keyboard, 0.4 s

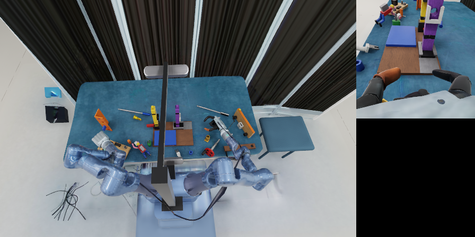R 177 1147 569, -93 36 2, 0 -6 100, 49, tips 1 96 119, -9 136 137, -13 79 74, -29 85 66, -47 88 59. L -458 1147 455, 24 94 24, -75 3 66, 49, tips -1 96 121, 14 140 136, 23 76 91, 36 82 76, 55 87 71. Camera 1265, -1 88 48, 100 1 0

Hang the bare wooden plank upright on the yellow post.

R> d46 r16 s20 i1 l1 z7 L> a20 f5 s15 k1 q9 j2 z8
